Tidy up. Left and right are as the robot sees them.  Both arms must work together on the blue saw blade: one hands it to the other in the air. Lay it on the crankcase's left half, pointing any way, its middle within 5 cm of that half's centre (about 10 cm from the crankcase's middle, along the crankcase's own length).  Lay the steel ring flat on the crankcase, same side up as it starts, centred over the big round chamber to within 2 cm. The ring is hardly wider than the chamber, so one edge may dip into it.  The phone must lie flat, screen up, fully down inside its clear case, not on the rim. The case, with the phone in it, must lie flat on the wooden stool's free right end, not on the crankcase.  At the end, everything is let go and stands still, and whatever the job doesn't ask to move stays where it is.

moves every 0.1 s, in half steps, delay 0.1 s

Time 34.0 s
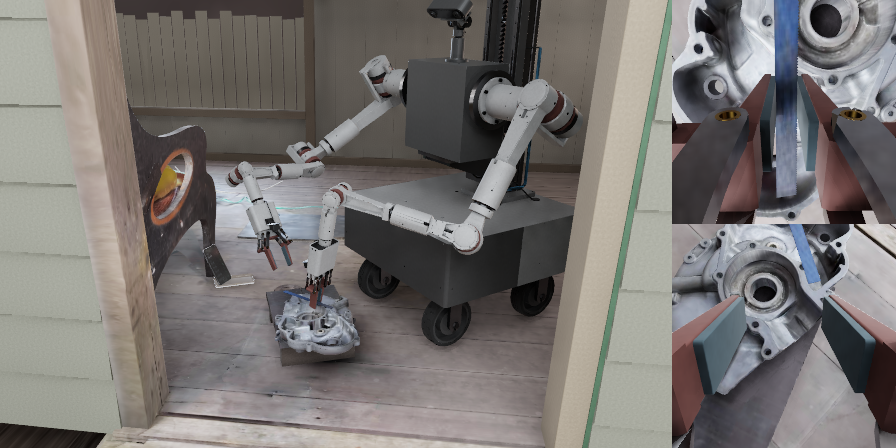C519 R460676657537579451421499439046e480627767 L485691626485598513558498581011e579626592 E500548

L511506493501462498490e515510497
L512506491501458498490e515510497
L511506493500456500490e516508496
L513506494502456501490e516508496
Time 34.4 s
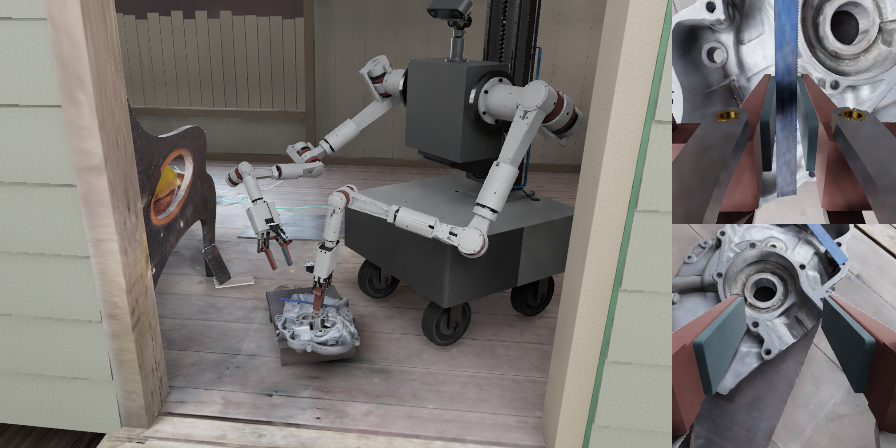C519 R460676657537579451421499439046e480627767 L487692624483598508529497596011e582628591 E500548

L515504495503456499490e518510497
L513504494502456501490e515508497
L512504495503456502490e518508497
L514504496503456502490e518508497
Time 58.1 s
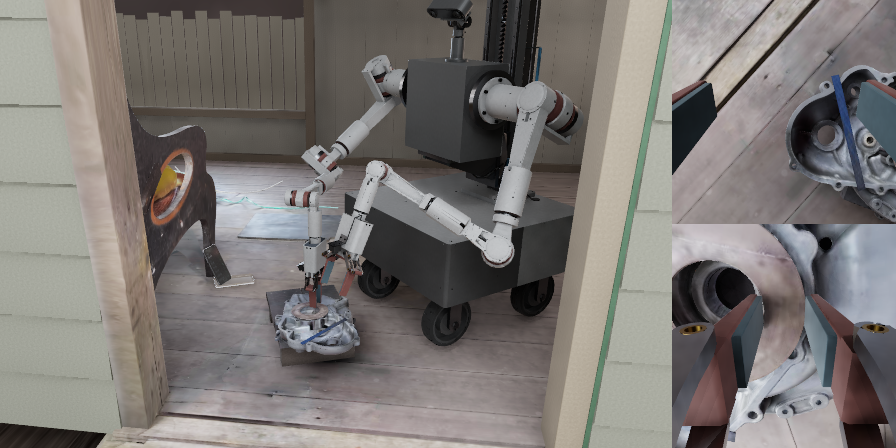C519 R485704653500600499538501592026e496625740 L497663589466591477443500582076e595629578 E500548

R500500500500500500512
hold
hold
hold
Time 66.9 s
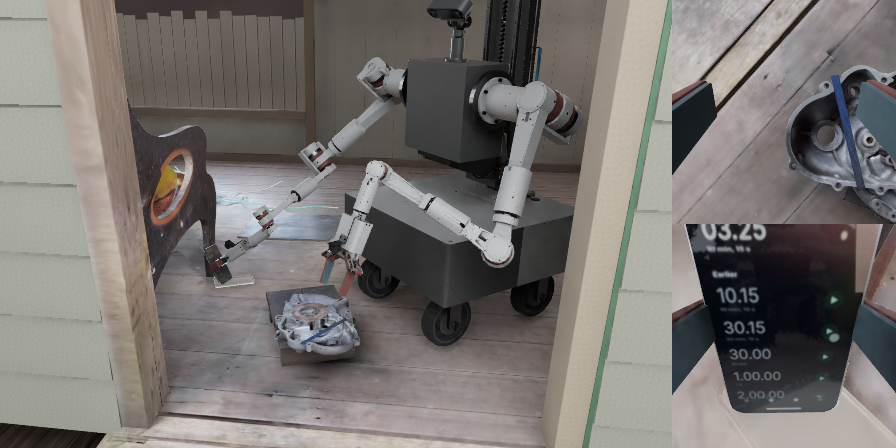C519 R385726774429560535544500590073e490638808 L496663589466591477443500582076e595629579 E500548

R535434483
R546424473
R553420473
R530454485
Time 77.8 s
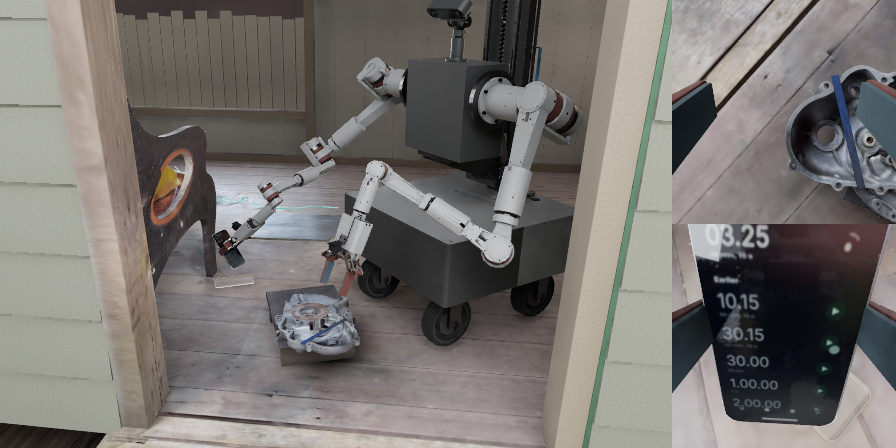C519 R397709767437570533546500589073e489636816 L496663589466591477443500582076e595629579 E500548

hold
R503502499501500498490e503500499
R508508498500498493490e505504496
R518518497500498484490e511508493
R528528495501498478490e516514484
R536538491499496474490e521516480
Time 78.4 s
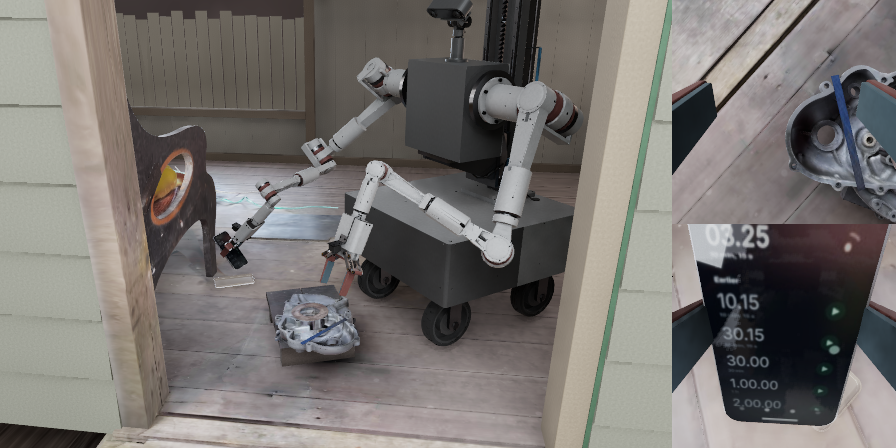C519 R398710768441573533545496589073e490637815 L496663589466591477443500582076e595629579 E500548

R544544488497494468490e525518480
R556550486495490465490e530520476
R564552482490490462490e535522476
R569556480489488459490e534520473
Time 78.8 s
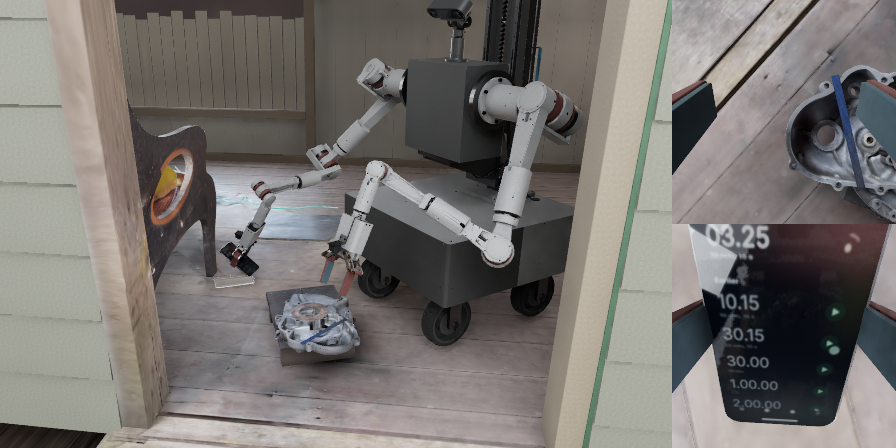C519 R407719765457585529537487592073e495641810 L496663589466591477443500582076e595629579 E500548

R576556477486486460490e535520472
R581552473483486462490e537520475
R580548470479486465490e536516477
R577542471478486466490e534514478
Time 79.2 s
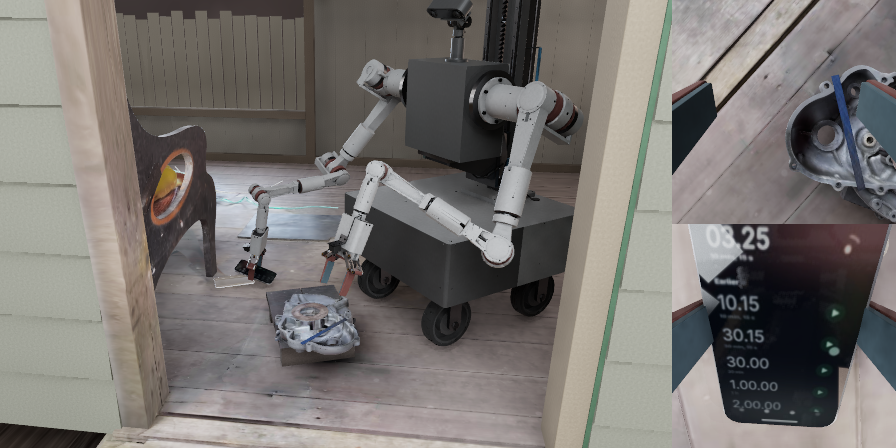C519 R425732760486598515520488597073e503646804 L496663589466591477443500582076e595629579 E500548

R572536472479488472490e531512479
R563530472481490477490e529510482
R552522477482492483490e524508486
R538514483486494488490e518506492
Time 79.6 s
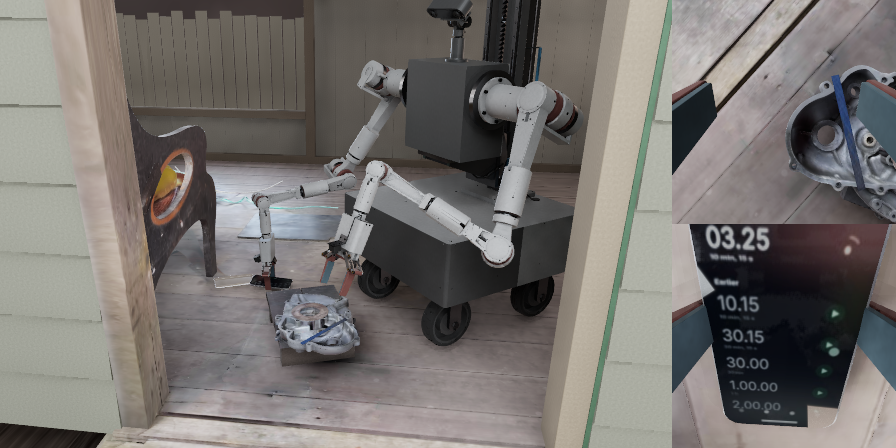C519 R440740755505600499509500600073e510648800 L496663589466591477443500582076e595629579 E500548

R522508490491496492490e508502493
R507502495e504500498
hold
hold
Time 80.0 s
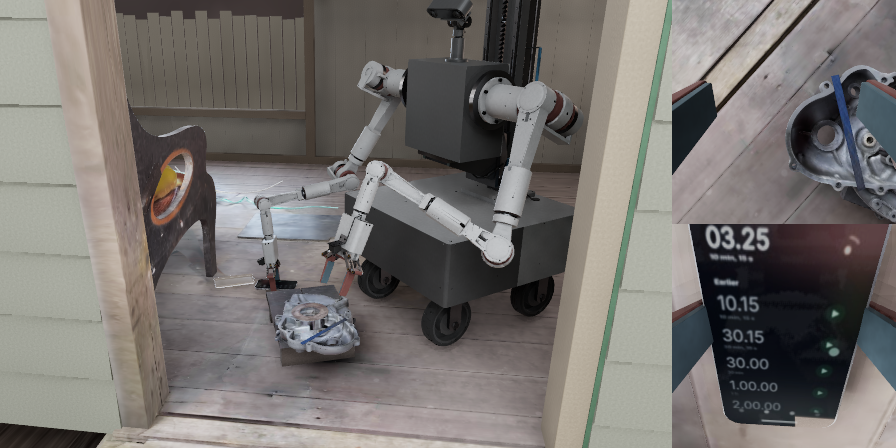C519 R444741753510599494506505600073e512649799 L496663589466591477443500582076e595629579 E500548

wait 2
R500504500
R500508500
R500508500
R500506500502500501490
R500506500
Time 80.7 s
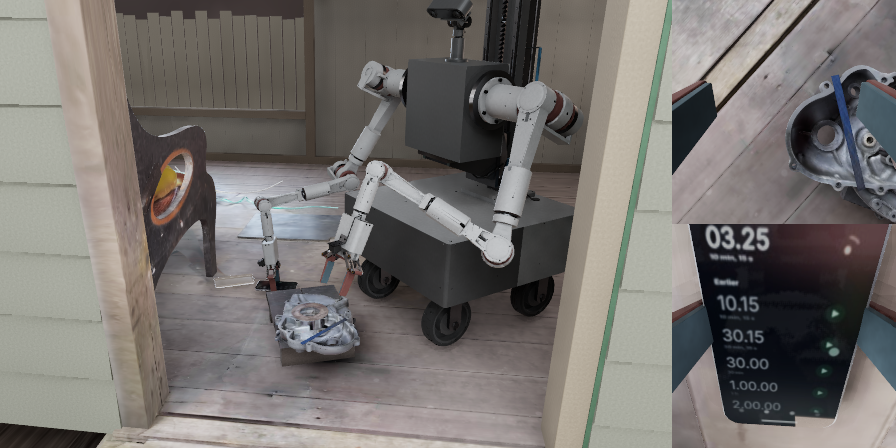C519 R444743753510599494507505600073e512649799 L496663589466591477443500582076e595629579 E500548

R501508498
R502506501
R502504501
R500506500
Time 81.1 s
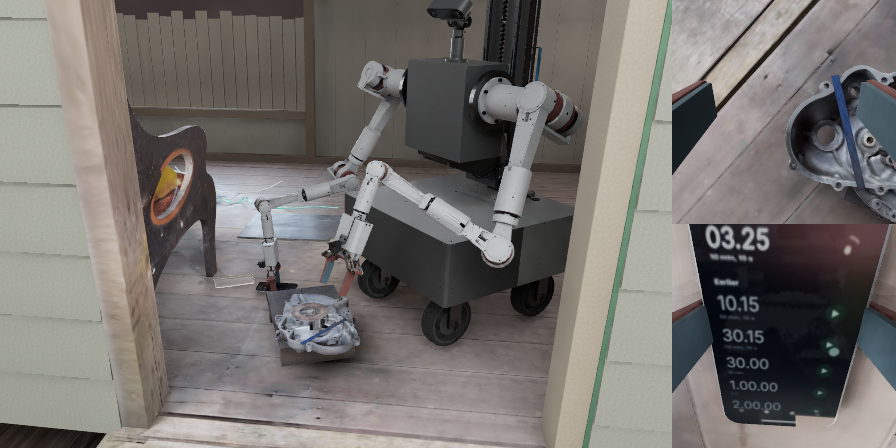C519 R444744752510599494507506600073e512649798 L496663589466591477443500582076e595629579 E500548

R500500500
R500500500500500500490
R500500500
R500496500
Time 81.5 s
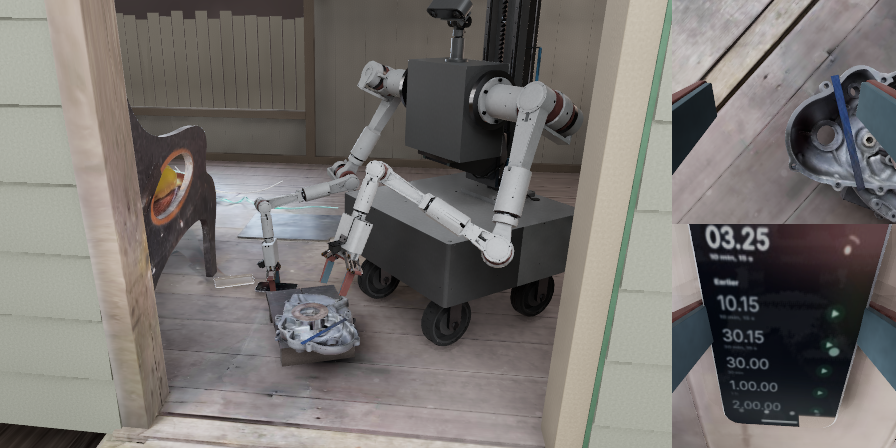C519 R444744752510599494509505599073e512649798 L496663589466591477443500582076e595629579 E500548

R502496501
hold
hold
hold
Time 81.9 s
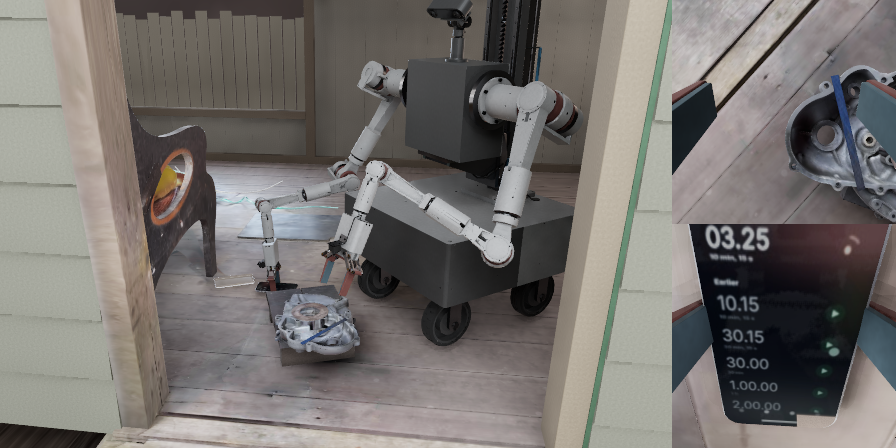C519 R444744752510599494507506600073e512649798 L496663589466591477443500582076e595629579 E500548

hold
R500500500500500500514
R500500500500500500505
hold
hold
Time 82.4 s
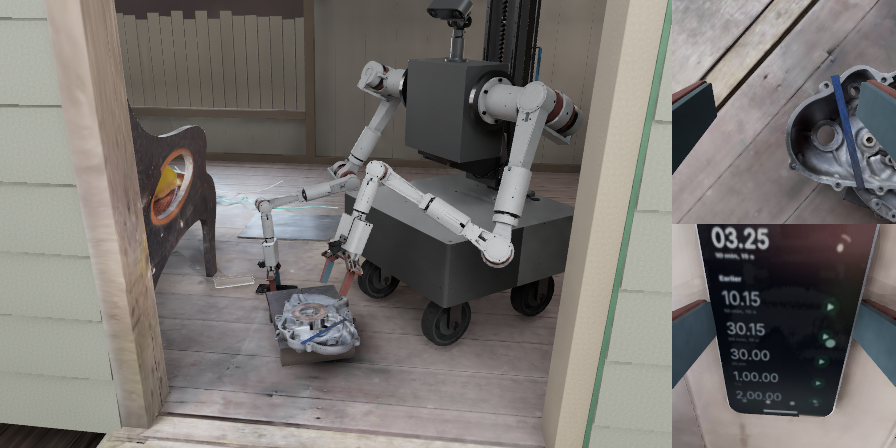C519 R444744752510599494508506600076e512649799 L496663589466591477443500582076e595629579 E500548

hold
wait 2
R499480502
R496462502
R482450511501492503500
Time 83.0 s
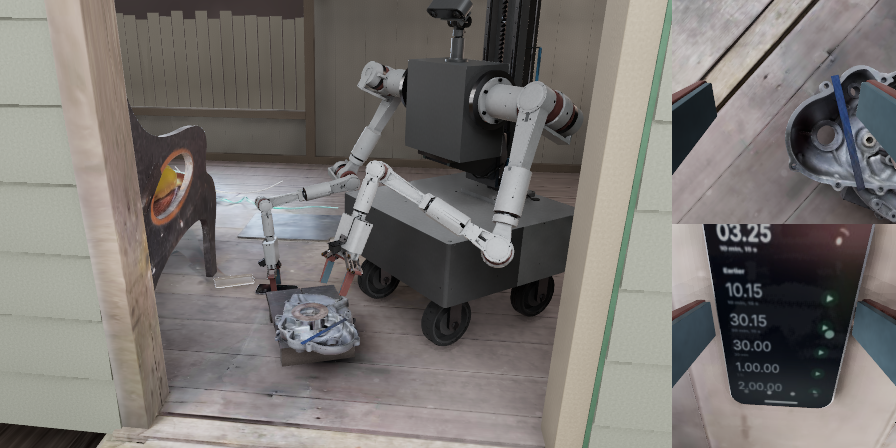C519 R445741752510599494507505600076e512649799 L496663589466591477443500582076e595629579 E500548

R468442519501482505500
R476466514501490505500
R493492505
hold
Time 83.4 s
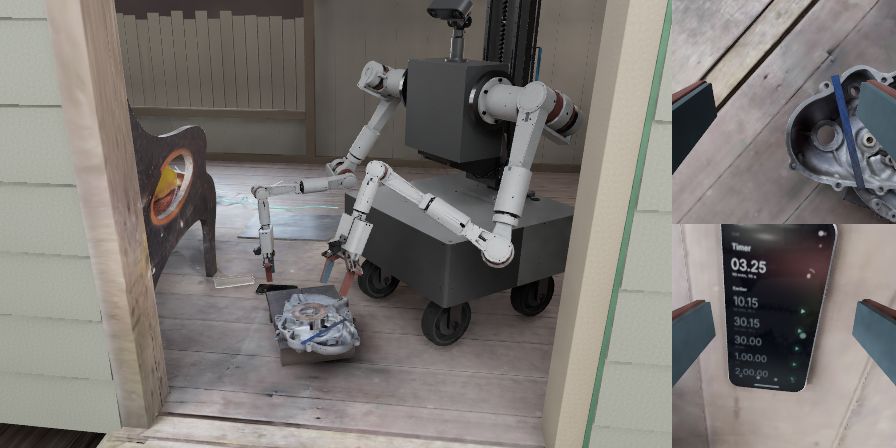C519 R440732755507600495500505600076e510648802 L496663589466591477443500582076e595629579 E500548

hold
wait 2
R487500506e490496497
R453500526501494503500e473490494
R413498551503488506500e452482491
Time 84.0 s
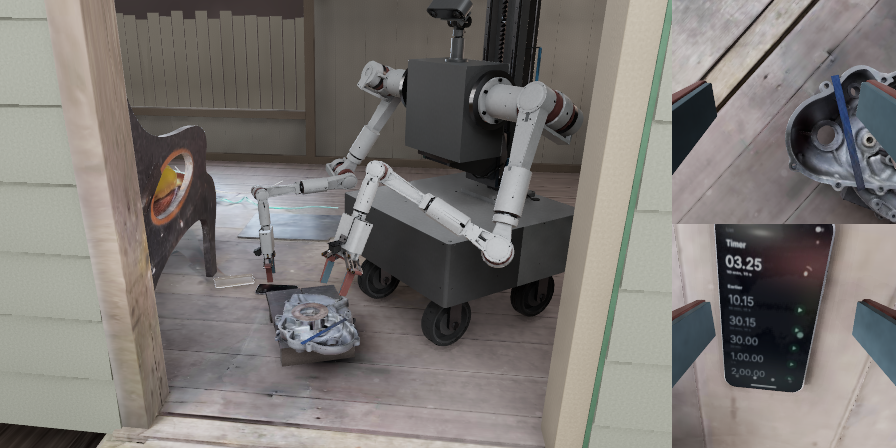C519 R439733757507600496499505600076e508647801 L496663589466591477443500582076e595629579 E500548

R386496568505486507500e435472488
R378492575503484506500e427464486
R383488574501482505500e426460487
R400486565501480505500e430458489
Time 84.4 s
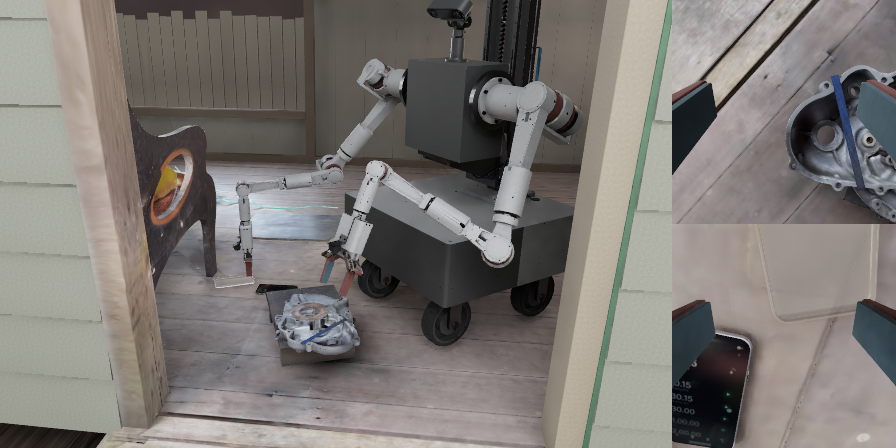C519 R415733771502600499485501599076e496642799 L496663589466591477443500582076e595629579 E500548

R420486551501482503500e441460491
R443488534497486501500e451466493
R469492517497492501500e474480497
R488496505e489492498
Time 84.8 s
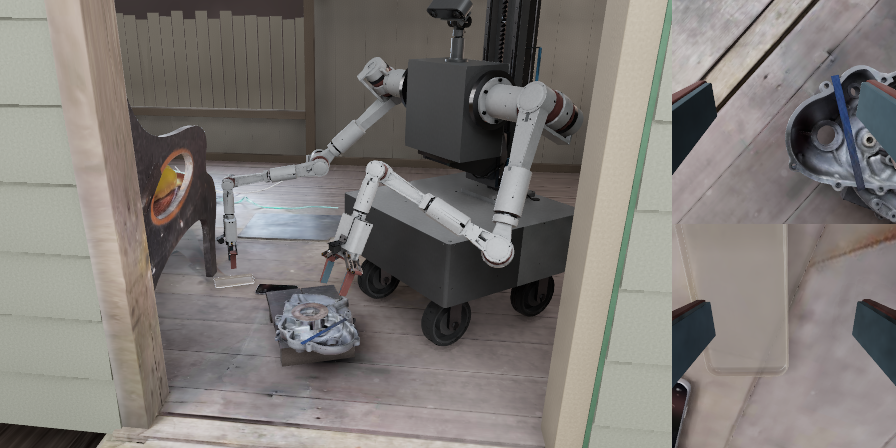C519 R399730781500600499472501596076e484634797 L496663589466591477443500582076e595629579 E500548

hold
hold
hold
hold
R502504501500498500460
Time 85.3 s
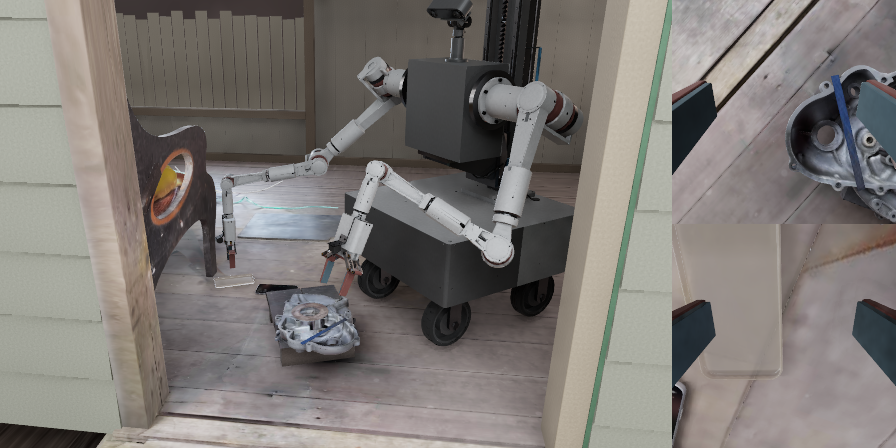C519 R398730782500600499472501596076e483633797 L496663589466591477443500582076e595629579 E500548

R502506501500498500460
R503508499500500500460
R501508498500500500476
R500504500500500500492
